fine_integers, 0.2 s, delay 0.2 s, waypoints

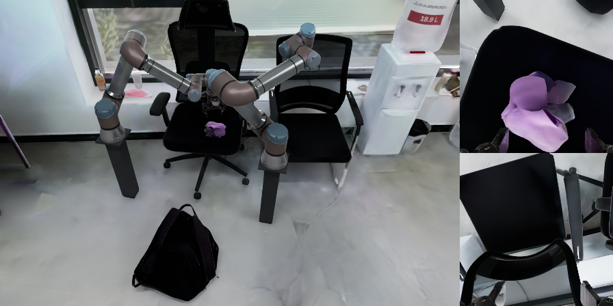R 374 -573 970, 46 -1 -89, 4 100 1, 87. L 287 -71 602, 0 0 -100, -44 90 0, 87. Camera -1384 -542 1920, 71 15 -69, 22 -98 1
37437,-57310,96980,506,26631,-33,8690,28725,-7105,60171,-7024,30595,-22,8706

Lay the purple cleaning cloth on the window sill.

37438,-57311,96983,506,26630,-34,8690,28743,-7187,57197,-6911,30554,38,8707
